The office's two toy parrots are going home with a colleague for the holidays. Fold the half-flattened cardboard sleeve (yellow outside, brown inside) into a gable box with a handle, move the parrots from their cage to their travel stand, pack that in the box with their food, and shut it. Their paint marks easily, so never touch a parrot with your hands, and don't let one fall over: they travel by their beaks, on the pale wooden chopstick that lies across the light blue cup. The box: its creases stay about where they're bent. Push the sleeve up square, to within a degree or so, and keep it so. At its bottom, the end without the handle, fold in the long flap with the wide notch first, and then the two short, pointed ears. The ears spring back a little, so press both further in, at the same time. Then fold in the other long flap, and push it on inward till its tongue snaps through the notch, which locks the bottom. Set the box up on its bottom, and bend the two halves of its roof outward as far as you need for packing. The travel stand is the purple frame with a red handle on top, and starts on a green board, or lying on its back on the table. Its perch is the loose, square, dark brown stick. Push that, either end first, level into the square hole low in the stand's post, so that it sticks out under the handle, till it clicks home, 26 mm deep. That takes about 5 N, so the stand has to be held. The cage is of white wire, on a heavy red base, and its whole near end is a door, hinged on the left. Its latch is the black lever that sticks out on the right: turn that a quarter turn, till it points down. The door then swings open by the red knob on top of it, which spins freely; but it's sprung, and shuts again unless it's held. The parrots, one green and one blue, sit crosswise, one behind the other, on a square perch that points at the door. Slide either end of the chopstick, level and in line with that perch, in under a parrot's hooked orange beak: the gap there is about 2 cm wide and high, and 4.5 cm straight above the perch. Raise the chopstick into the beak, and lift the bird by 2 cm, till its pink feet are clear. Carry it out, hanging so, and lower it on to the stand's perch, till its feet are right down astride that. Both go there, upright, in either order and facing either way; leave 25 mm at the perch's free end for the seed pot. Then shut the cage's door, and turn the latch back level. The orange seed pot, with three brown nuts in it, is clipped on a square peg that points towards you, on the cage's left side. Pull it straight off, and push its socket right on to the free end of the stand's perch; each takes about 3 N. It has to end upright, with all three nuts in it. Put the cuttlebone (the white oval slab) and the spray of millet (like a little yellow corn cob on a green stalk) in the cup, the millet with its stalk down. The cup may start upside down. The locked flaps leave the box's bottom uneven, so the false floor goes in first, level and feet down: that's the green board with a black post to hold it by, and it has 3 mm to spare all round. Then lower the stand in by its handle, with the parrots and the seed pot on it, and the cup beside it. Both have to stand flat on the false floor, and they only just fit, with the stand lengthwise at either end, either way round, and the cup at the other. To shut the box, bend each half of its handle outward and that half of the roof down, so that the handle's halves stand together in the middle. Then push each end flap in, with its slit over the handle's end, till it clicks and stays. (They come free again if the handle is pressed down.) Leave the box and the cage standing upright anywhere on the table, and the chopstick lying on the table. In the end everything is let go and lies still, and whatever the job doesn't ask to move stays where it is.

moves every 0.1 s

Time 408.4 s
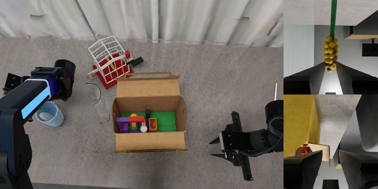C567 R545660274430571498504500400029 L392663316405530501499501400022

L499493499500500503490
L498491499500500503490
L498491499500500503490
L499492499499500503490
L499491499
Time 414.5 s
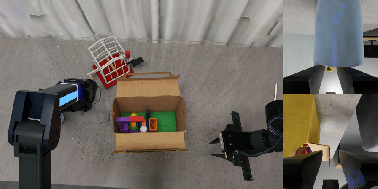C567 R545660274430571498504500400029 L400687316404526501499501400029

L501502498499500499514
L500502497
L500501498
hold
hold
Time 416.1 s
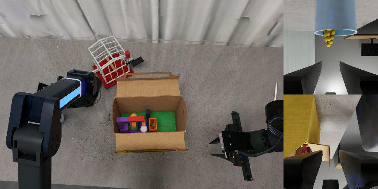C567 R545660274430571498504500400029 L406676315404527501499500400037

hold
hold
L501503497501498493484
L501505494502498485484
L502506495503498480490
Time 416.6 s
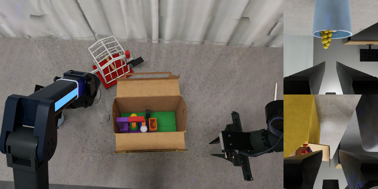C567 R545660274430571498504500400029 L406677313406535500500501400023

L502507496504498479500
L503509495503498480500
L504509495503499480500
L503508496503499480500
L503507497503499480500
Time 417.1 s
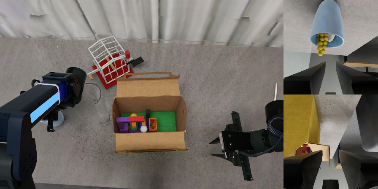C567 R545660274430571498504500400029 L407680310425566499506505400022

L503507497503499480500
L504507496503499480500
L504507496503499480500
L504506496504499480500
L503504499503500487500
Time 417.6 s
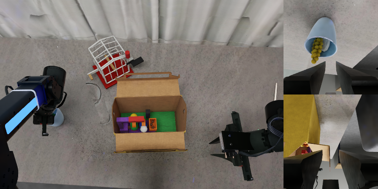C567 R545660274430571498504500400029 L408683306449586499512506401022

L503503501503500488500
L502504499503499486500
L503502500503499488500
L501502499503499488500
L502504498503499486500
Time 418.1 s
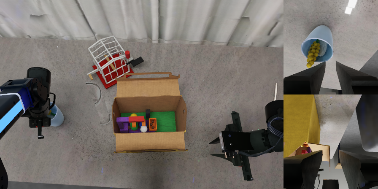C567 R545660274430571498504500400029 L409685304468595500516505401022

L503503500503500488500
L500501502502501494500
L500499503
L500499504
L499499504
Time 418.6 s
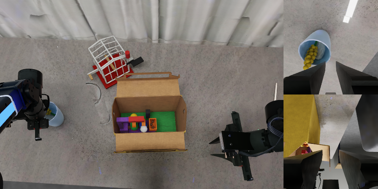C567 R545660274430571498504500400029 L409685303476597500517505402022

L499499504
L499499504
L499499504
L499499503
L499499502
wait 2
L500507501
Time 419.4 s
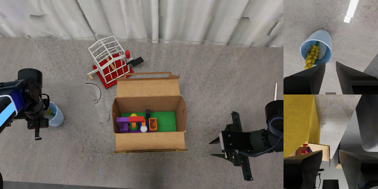C567 R545660274430571498504500400029 L409685304476597502516506402022

L500514501
L500517500
L500516499
L500511500
L500510499
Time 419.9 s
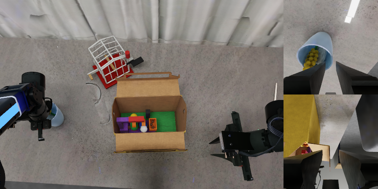C567 R545660274430571498504500400029 L409691304475597502516507402022

L500510499
L500510499
L500510499
L500510498
L500507498
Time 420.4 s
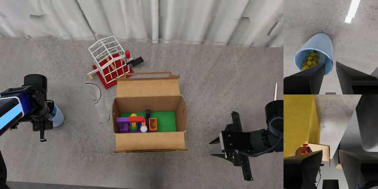C567 R545660274430571498504500400029 L409694304475597502516507402022

L500504499
L500503499
L500503499
L500502499
L500502499
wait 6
L500500499500499501478
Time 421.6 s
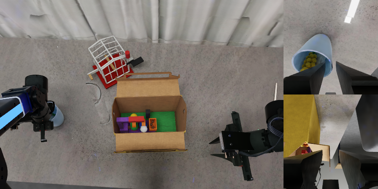C567 R545660274430571498504500400029 L409695304475597502516506402016

L500500499500499501478
L500500499500500500490
hold
hold
hold
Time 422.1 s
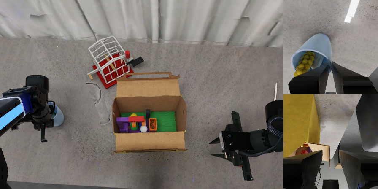C567 R545660274430571498504500400029 L409695304475597502516506402005

hold
hold
hold
hold
hold
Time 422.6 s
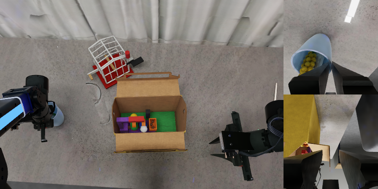C567 R545660274430571498504500400029 L409695304475597502516506402005

hold
hold
L506478502500503500496
L511456504500505500496
L522444509501512500496
L531448511501517499496
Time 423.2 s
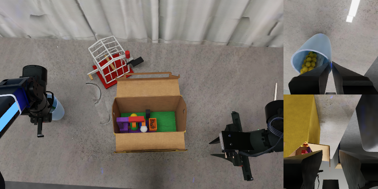C567 R545660274430571498504500400029 L413682306475597505510508401005

L537452510500520499496
L537452510500520499496
L536451511500520500496
L536451511500520500496
L536451510500520500496
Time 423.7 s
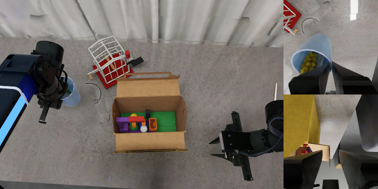C567 R545660274430571498504500400029 L432657312480597514475509404005

L535451510500520500496
L536455508500521500496
L538460506500522500496
L537470503500521499496
L535478501500520499496
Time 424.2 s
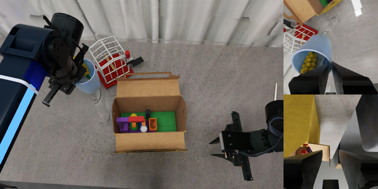C567 R545660274430571498504500400029 L450638316487597522445511417005

L525487500499514500496
L527491499500515500496
L532492498501518500496
L526493499501514499496
L527496498501514499496
